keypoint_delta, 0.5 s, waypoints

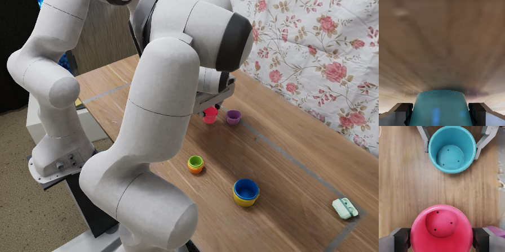R 78 760 849, -2 100 -2, 79 3 62, 61. L 20 818 947, 39 58 -72, 87 0 49, 57. Camera 837, 0 70 71, 100 0 0

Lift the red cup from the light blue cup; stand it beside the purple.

R503527501509501505500497501 L500500500496500498504500502
